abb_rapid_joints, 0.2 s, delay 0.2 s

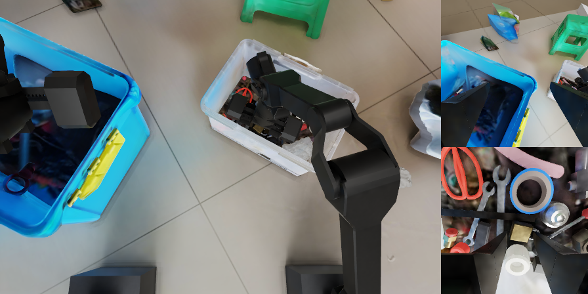R joints 15 141 92 -38 -2 39, 426 -106 36, 4 4 -100, -40 -92 -5, 36. L joints 1 69 74 -44 0 1, 350 235 426, 77 1 -64, 1 -100 0, 86. Camera 155 -2 761, 28 0 -96, -1 -100 0
T_ROB_R: MoveAbsJ [15.1,141.2,92.2,-38.2,-1.8,39.0], vmax, fine, tool0;
T_ROB_R: g_MoveTo 35.7;
T_ROB_L: MoveAbsJ [1.0,69.0,73.7,-44.4,0.4,0.5], vmax, fine, tool0;
T_ROB_L: g_MoveTo 86.0;

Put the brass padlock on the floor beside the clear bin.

T_ROB_R: MoveAbsJ [15.9,142.6,94.8,-39.6,-1.7,39.8], vmax, fine, tool0;
T_ROB_R: g_MoveTo 36.8;
